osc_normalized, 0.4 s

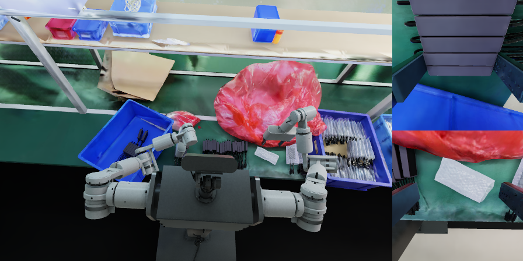R 424 -414 154, 5 2 -100, 1 -100 -2, 94. L 387 160 41, -1 21 -98, -100 0 1, 75. Camera -175 39 1275, 51 1 -86, 5 -100 2

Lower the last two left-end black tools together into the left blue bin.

[0.000, 0.000, 0.000, 0.000, 0.000, 0.000, -1.00, -0.002, 0.008, 0.267, 0.003, 0.002, 0.000, -0.27]
